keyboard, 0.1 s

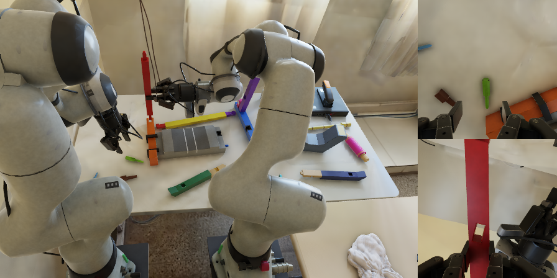R -175 729 874, -98 -2 -18, 17 25 -95, 26. L -253 834 707, 23 97 -4, 28 -3 96, 58. Camera 922, 5 74 67, 100 -7 0

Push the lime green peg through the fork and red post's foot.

R> x26 L> f2
